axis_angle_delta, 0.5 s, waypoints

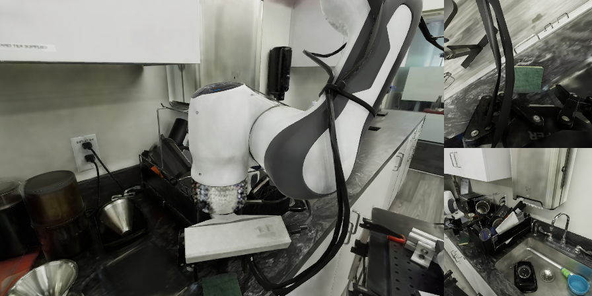R 430 320 77, 1 -1 -100, 71 71 0, 88. Camera 251 562 442, 55 -77 -34, -82 -58 -1

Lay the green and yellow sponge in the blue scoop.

position: -0.3 0.1 -5.0; rotation: 0.85 0.53 0.09 0.6
